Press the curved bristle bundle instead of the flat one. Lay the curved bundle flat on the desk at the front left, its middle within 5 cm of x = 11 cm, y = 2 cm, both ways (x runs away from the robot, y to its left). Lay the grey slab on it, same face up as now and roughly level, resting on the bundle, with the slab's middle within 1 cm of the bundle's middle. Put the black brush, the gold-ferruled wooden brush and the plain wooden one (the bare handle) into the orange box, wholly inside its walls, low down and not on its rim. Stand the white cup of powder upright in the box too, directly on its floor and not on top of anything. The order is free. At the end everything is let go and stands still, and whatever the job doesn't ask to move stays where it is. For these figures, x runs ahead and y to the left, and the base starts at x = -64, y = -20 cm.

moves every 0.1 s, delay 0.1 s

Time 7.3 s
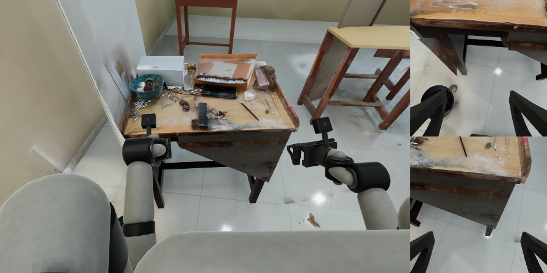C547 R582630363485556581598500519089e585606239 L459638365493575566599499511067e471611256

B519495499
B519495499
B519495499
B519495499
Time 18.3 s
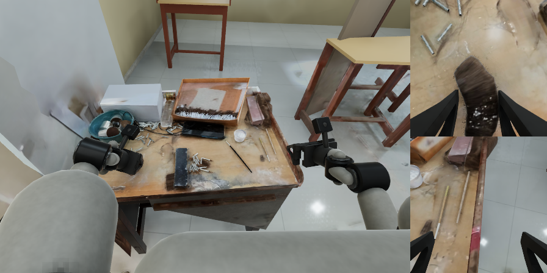C546 R576627361485556582598500518089e578603237 L436643351518586547593501464042e427594248

L498518496
L499513497
L499507499
L499503500
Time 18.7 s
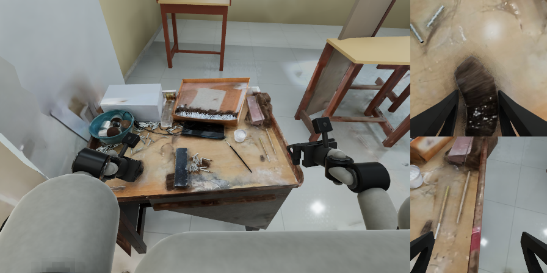C546 R576627361485556582598500518089e578603237 L436648351520586547593499463042e425594246

L499502500500500501540
L499501500500500501540
L499501500500500501532
L498500500500499501512
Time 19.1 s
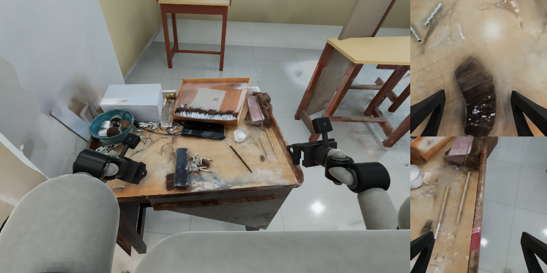C546 R576627361485556582598500518089e578603237 L436648350520586547593499463080e426594246

hold
hold
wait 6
L501495500
L501490500
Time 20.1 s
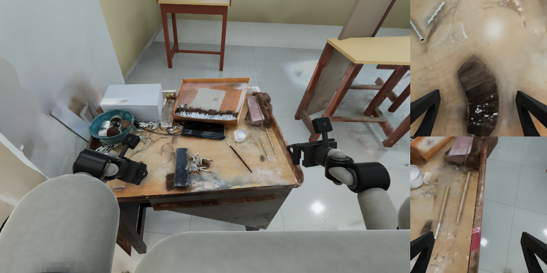C546 R576627361485556582598500518089e578603237 L435648350519587546593500463081e425594246

L502480501
L503471502
L517469504502498499500
L529469506502495499500
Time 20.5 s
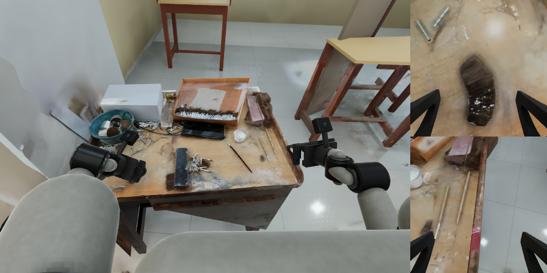C546 R576627361485556582598500518089e578603237 L436641350516587546594501466081e429596247

L549479509503490497486
L559489510504486497486
L564494510505484497491
L561494509505483497500
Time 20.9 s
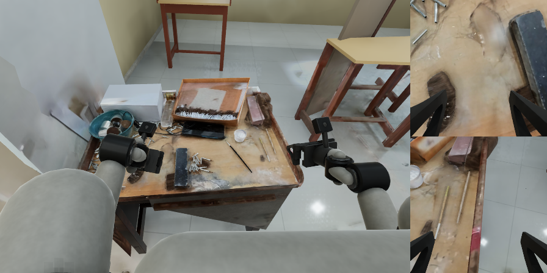C546 R576627361485556582598500518089e578603237 L457636353507585552599502483067e446603252

L551495507503485497500
L542497506502488497500
L523502504502490499500
L512507501502492499500
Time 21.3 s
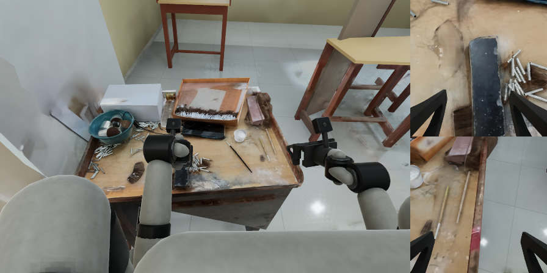C546 R576627361485556582598500518089e578603237 L474635355499583556600501501067e469608254

L503506500500495499500
L501502500
L501498501
L500498501
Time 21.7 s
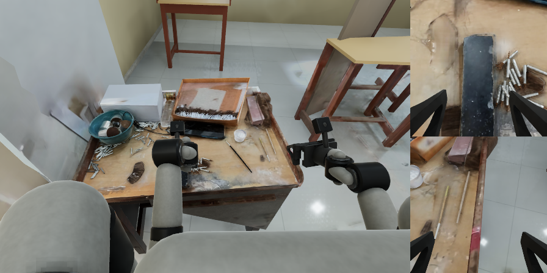C546 R576627361485556582598500518089e578603237 L475637355497583556600500505067e474608253

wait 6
L500503500
L500507500
L500515500
L499520500
L499522498499501500500
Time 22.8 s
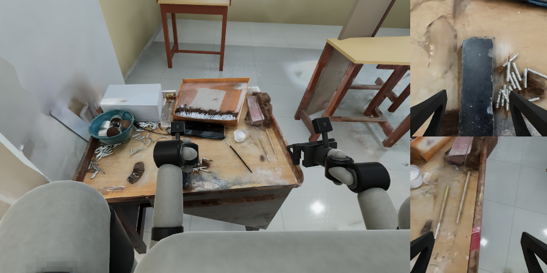C546 R576627361485556582598500518089e578603237 L475641356497582557600500506067e474609253

L499520497e505500492
L499515498e506500494
L502512498
L504506499
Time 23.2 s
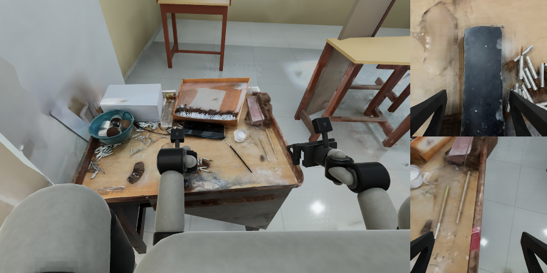C546 R576627361485556582598500518089e578603237 L474647356496583556600502505067e475609251

L503503499
L502502499500501498460
L502501499500501498460
L502501499500501498460
